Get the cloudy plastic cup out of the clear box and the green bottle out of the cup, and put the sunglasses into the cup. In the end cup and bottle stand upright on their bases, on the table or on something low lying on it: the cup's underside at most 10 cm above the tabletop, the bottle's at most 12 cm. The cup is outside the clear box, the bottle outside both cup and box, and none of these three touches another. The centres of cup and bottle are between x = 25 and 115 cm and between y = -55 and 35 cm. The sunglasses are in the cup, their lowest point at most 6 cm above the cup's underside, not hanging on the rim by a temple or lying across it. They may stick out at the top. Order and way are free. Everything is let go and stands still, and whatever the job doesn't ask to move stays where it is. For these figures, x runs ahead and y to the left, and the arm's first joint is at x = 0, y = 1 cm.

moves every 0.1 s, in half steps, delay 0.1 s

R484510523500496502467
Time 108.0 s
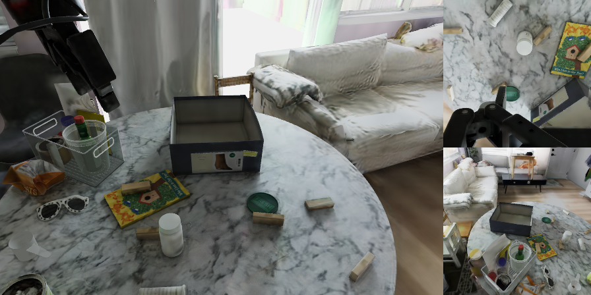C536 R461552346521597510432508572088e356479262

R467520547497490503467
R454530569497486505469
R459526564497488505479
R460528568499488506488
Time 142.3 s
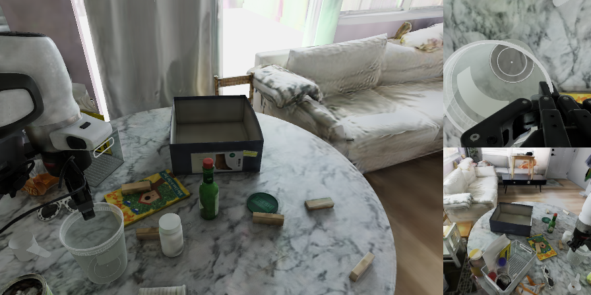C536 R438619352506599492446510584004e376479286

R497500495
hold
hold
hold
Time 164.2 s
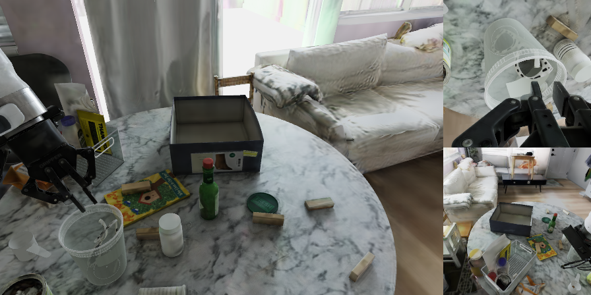C536 R443604348545588484575472559022e360478280

R489502495500500508500
R489508495500500508500
R492506498500500506500
R496502499
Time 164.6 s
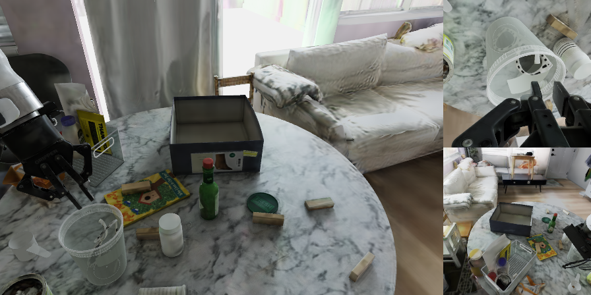C536 R442603347544588484576473559022e358478279

R500502502
hold
hold
hold
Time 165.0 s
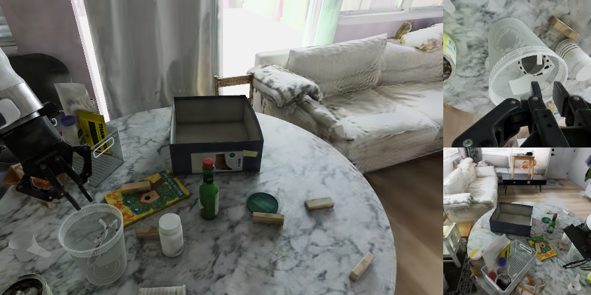C536 R442604347543589484576474560022e358478278

R497454503502500500540
R492406506502500500540
R490360506500500498540
R490332508501498496540
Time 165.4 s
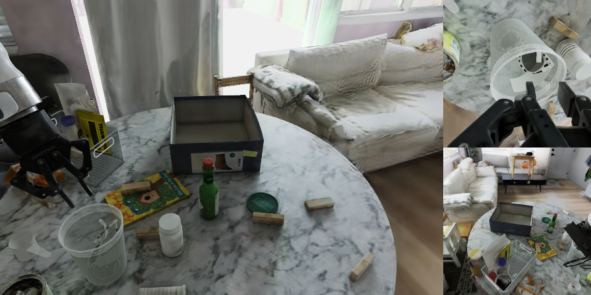C536 R441599348541590484577476559037e355478275

R493370504501498496540
R496420499501498496538
R501468496499500498529
R503494495498502500521
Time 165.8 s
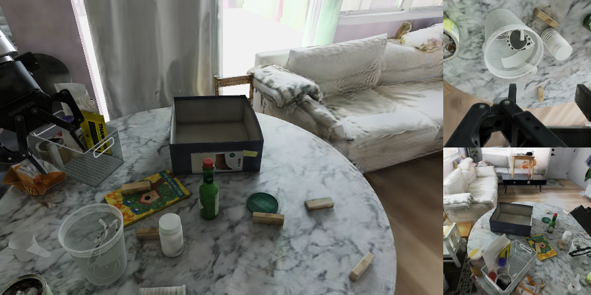C536 R439580349543589486575473560072e346480266

R505502497498502501512
R504502499
R504502499
R504502501
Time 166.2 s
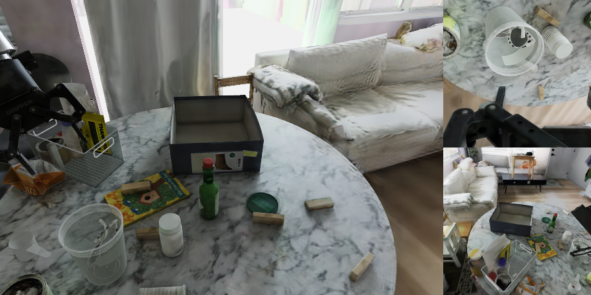C536 R439580348543589485576473560089e346480266

R505500503
R505498503
R505496503
R505496503
